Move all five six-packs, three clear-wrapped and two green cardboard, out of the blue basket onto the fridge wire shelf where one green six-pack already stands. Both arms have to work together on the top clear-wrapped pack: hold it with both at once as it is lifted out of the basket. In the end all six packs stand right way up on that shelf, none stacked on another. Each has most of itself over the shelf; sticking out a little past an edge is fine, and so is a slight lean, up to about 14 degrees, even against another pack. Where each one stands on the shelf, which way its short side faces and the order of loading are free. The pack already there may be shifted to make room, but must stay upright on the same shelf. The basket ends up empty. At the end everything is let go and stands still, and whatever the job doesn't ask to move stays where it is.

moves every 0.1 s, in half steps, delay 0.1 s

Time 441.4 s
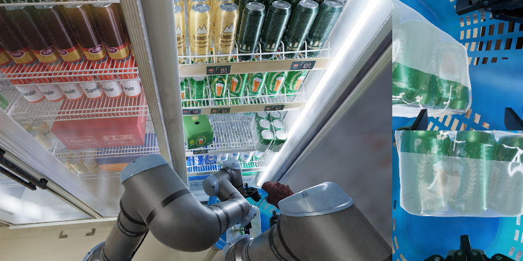C553 R588762301475595520512483598000 L555752298520570431523429434087

R501492497 L504500499499498498500
R499492498501498497500 L504498499
R499492498 L504498499
R499492498 L504498499
R499492498 L504498499497498499500
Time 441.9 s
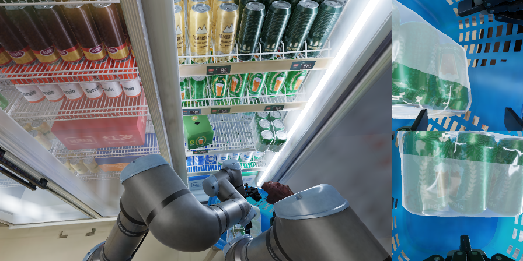C553 R588761301476595520511482598000 L556752298521570431523428434087

R499492498499498498500 L506498498
R499492498 L506498498
R501492497 L506500498
R501490497501498497500 L506500498
R501490497 L506500498499498498500
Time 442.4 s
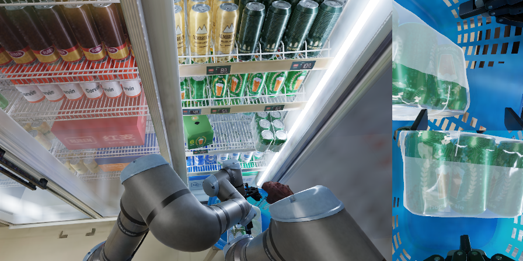C553 R588760300476595520510482598000 L557752297522569431523428435087

R502490499 L506500498
R499492498 L504500499
R497496499
hold
hold
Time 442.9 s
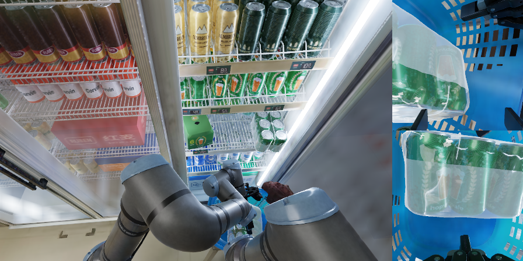C553 R588759300477595520509481598000 L558751297523569431523427435087

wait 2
R503496501499498498500 L504500499497500499500
R507492502497496497500 L508496499496498495500
R511490502497494497500 L515494499495496493500
R516488503496494495500 L521490499495494491500
R516488503496494495500 L528490500495494491500
R514490503496496495500 L530490500495492491500
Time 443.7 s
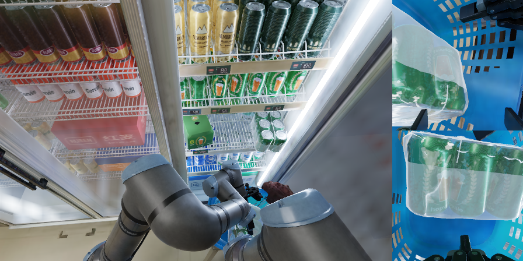C553 R589758300478596519507482598000 L559751297525567430522426437087

R512492504497496497500 L532490499495492491500
R510494505497496497500 L534490500495492491500
R508496505497496497500 L536492499497492491500
R506496504 L538492499497492491500
R502498506 L538494499497492491500
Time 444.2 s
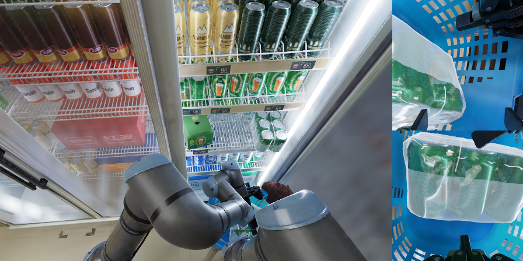C553 R590756300479596517505484599000 L564750296531563429521423440087

R500498504497498497500 L536494499495492491500
R500498504 L528496500495494493500
R500496504 L525498499495494493500
R500496504 L525498499498496494500
R500496504499498496500 L523498500498496494500
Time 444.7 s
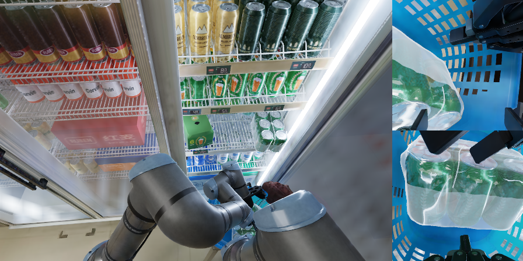C553 R590756301480597515504485599000 L568749296536560429520421443087

R501496504 L519498499499496496500
R501496504 L518498502499496496500
R501496504 L517498500499496496500
R501496504 L517498500498496494500
R501496504 L517498500498496494500
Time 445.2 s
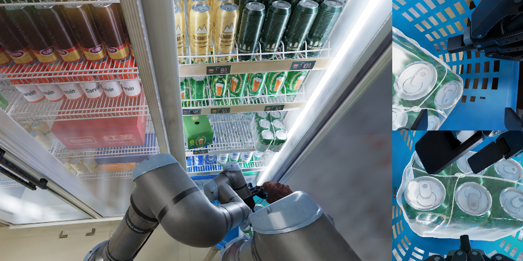C553 R590756301481597515503485599000 L571749296539559429519420444087

R501498504 L515498501
R501498504 L513500500
R501498504 L511500500499498498500
R501498502499498498500 L511500500499498498500
R501496502 L511500500499496496500
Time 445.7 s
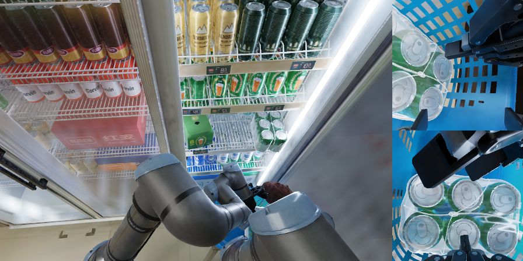C553 R590755302481597515503485599000 L573749296541557429519419445087

R501496502 L511500500
R499498503 L511500500
R499498503 L509500501
L509500501
R499498503 L509500501499498498500
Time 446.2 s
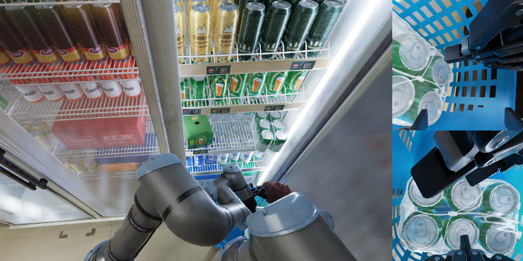C553 R590755302481597514502486599000 L574749296543556430518418446087

L509500501499498496500
R499496503497500499500 L509498501
R499496503 L509500501499496496500
R499496503 L509500501
L509500501497496497500
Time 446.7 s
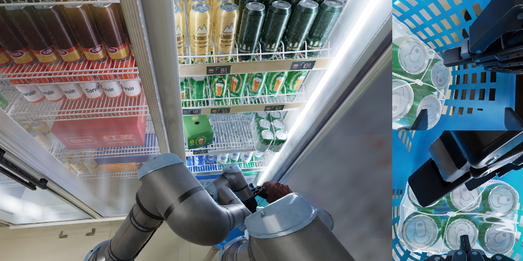C553 R590754303482597514502486599000 L576749296545555430518417446087

L507500502
L504500500
hold
hold
hold
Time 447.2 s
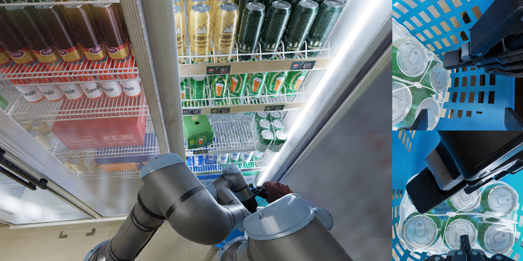C553 R589754303482597513502487599000 L577749295546554429518417448087

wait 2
R501500504501496497500 L493496509503498501500
R505500507502494495500 L484492514503498503500
R507500512504490492540 L475488520506496504500
R508502516504488492540 L469484524507494506500
R507502519505486492540 L465484526507494506500
R507502519505486492540 L463484527505494507500
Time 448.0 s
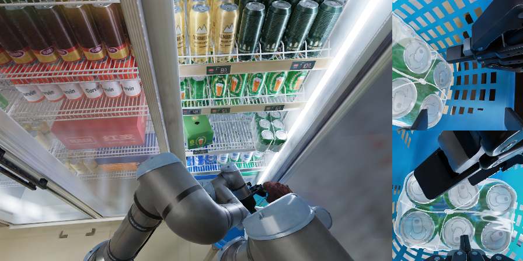C553 R590754304484598514498486599005 L574748298547556431520418447087

R508502516505488492540 L466486523505494507500
R508502516505486490540 L466486523505494507500
R509502518505486490540 L466486523507494506500
R507504519505484490540 L462484525507492508500
R507504519505484490540 L460484525507492508500
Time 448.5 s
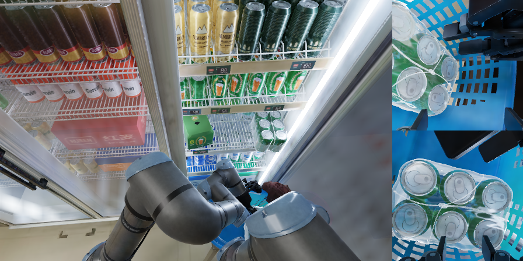C553 R592754307488598516490483598051 L569746302547559434524420445087

R506504517505486490530 L467486521505494507500
R508504516505486490516 L465486520507492506500
R508504516506484487508 L464486518507492508500
R508506516506484487505 L464486518507490508500
R508506516506484487500 L464486518507490508500
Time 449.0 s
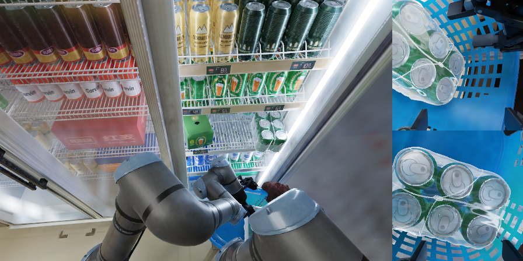C553 R593755310492598517482481597087 L564745305547563438529422444087

R507506512505486490500 L471488515507492506500
R507506512505488490500 L473490512507492506500
R506506511505488492500 L474490510507492506500
R506506511505488490500 L473490508507492506500
R506506511505488490500 L475490507507492506500
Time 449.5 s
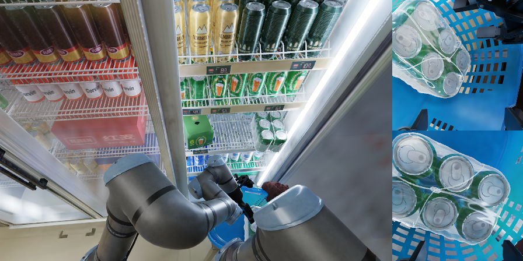C553 R594755312497598520474480594087 L560743307548566442535425443087

R505506509505488492500 L475490507507492506500
R505506509504488492500 L477492506507494506500
R502504506502490495500 L482494504506496504500
R502504506502492495500 L484494502505496502500
R502504506502492495500 L485494501505496502500
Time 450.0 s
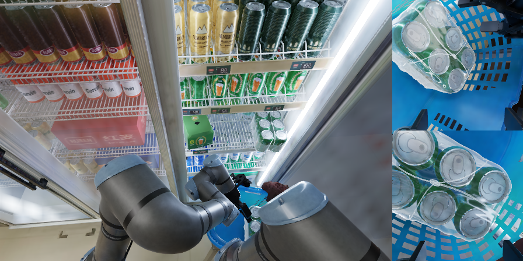C553 R596756313500598522467479592087 L556742308548569446539428442087

R502506506504492494500 L485494501505494502500
R502506506504492494500 L485494501503494503500
R501506504504492494500 L485496501503494503500
R501504504502494495500 L487496500503496503500
R501504504502494495500 L487496500503496503500
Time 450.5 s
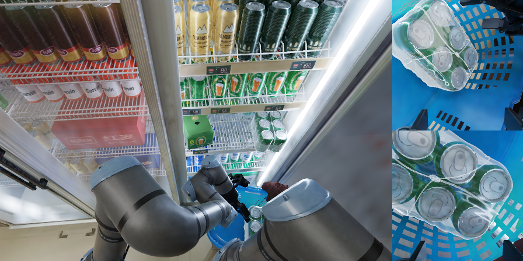C553 R596757314502597524463479590087 L554741308548571449541430442087

R503504503502494495500 L489496500
R501504502502494495500 L490496502503496503500
R501504502500496496500 L492496501
R501504502501496497500 L492496501503496503500
L492496501
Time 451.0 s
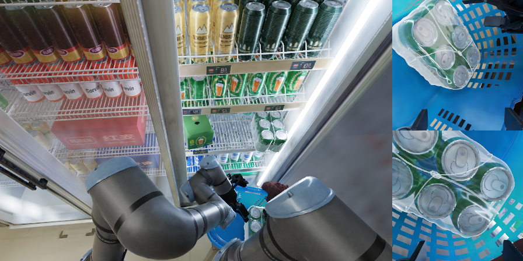C553 R597757315504597525460479589087 L553741309548572451544431442087

R501502502501496497500 L492496501
R501502502 L491496499503498501500
R501502502503496497500 L491496499504498500500
R501504502503496497500 L491496499
R501504502503496497500 L491496499505498502500
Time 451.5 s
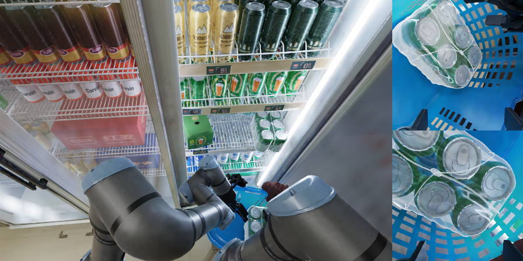C553 R597757315505597526458479588087 L552741309548573452545432442087

R503502501501496497500 L491498499
L494498500
L496498500
hold
hold
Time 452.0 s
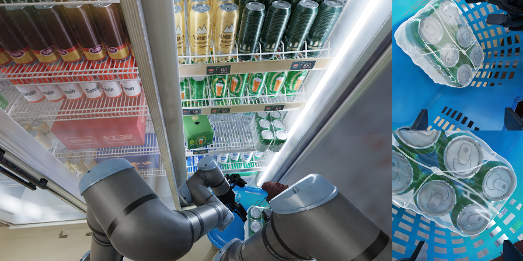C553 R597758315506596527456479587087 L551740309548574454546434441087

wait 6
R501510502
R501520502
R501532502
R500540500 L498500501
R498546501
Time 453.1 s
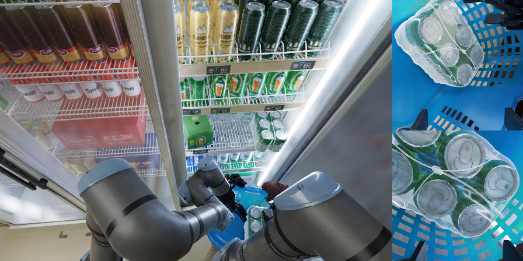C553 R598759315506596526456479587087 L550740309548575454546434441087

R498540501
R497542499 L496500501
R497544499 L496500501
R497536499
R497534499 L497500503
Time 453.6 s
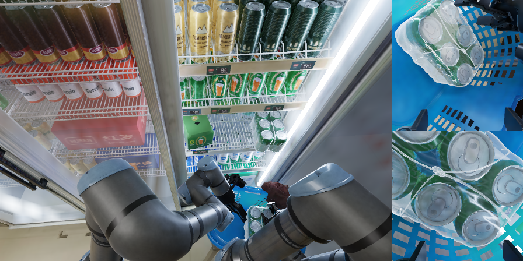C553 R598766315506596526456479587087 L550740309548575454546434441087

R497532499
R498530501 L497500503
R498532501 L497500503
R496526501 L497500503
R494520500 L497500503
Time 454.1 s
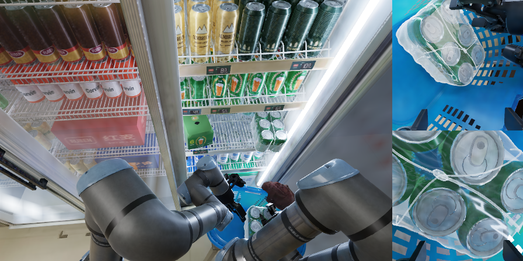C553 R598770315506596526456479587087 L549740309548575454546434441087

R488512502502498499500 L495502504
R482508503 L495502504
R473502502504492505500 L494506502
R463500503503486509500 L496508501
R462498501504484511500 L499520498
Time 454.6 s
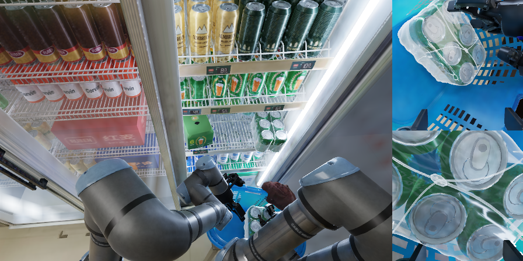C553 R596772316506596527455478586087 L549740310548575454546434441087

R462498501505484513500 L504530494
R467498502505486513500 L507540491
R468498501504486511500 L509544490
R470498500504488511500 L510546488
R473498502503488509500 L512548487
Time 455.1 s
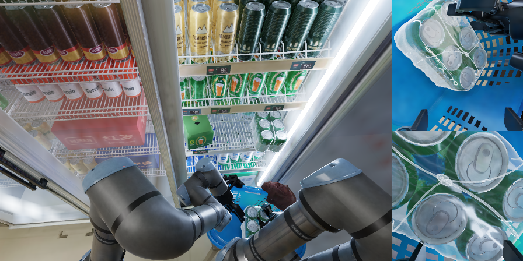C553 R592772316498595530450473582088 L549744309548575454546434441087

R473498502503488509500 L512550487
R473498502503488509500 L514550486
R475498501503490509500 L512546487
R477498500503490509500 L512546487
R477498500503490509500 L512546487
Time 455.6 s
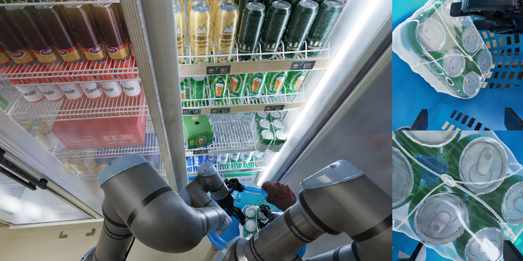C553 R588771316492595531446470579088 L551751308548575454546434441087

R475498501503490509500 L514546486
R474498499503490509500 L513548484500498500500
R477498500503490509500 L512544487
R477498500503490509500 L513544484
R477498500505490507500 L514544486
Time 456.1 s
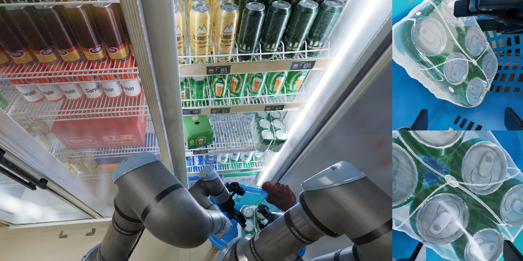C553 R586771317487594532444466575088 L552757306549574454546434441087

R478498499505492507500 L514544486
R480498499505492507500 L514542486
R480498499502494506500 L512536487
R487500499502494506500 L513534489
R491502499 L514530491
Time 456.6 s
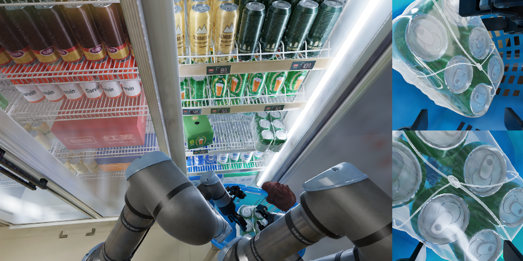C553 R583771317482593534442463572088 L554763304549574455546434441087

R494502500 L512528493
R496502500 L511522494
R497504499501496504500 L509520495
R497504499501496504500 L509520497
R497506497502494506500 L509518497
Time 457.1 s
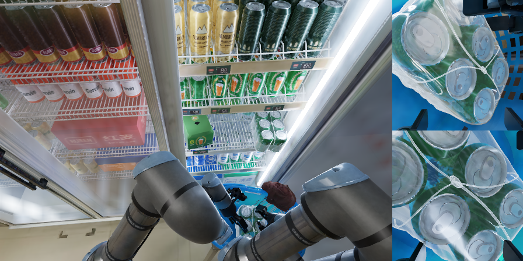C553 R583771316481592534441462571088 L556767303549574455546434441087

R497506497504492505500 L509518497
R497506499504494505500 L509514497
R497506499505492507500 L507514497
R497506499505492507500 L507514497
R497506497505490509500 L507514497
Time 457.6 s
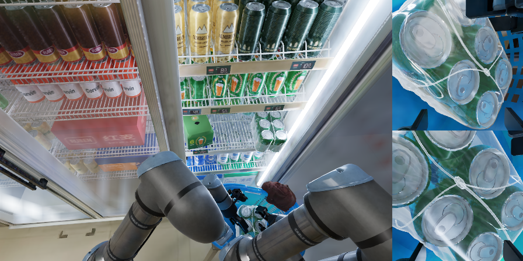C553 R583771316477591534440459568088 L557769303549574455546434441087

R495506498505490509500 L507514497
R495506498505490509500 L507514497
R495506498505490507500 L506512498
R496504500505492507500 L506510498
R495504498505490507500 L506510498
